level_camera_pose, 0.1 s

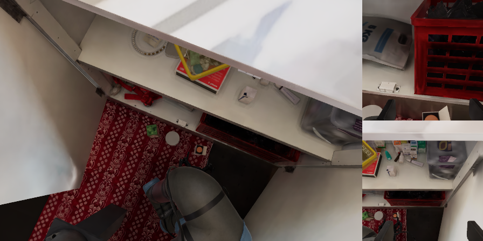R 268 293 -125, 20 85 49, 93 0 -38, 88. L 77 995 26, 21 47 86, 97 0 -24, 87. Camera 1253, 0 98 18, 100 0 0
R567573219520585549593500462088 L519749257521547586597500476087

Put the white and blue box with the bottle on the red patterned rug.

done
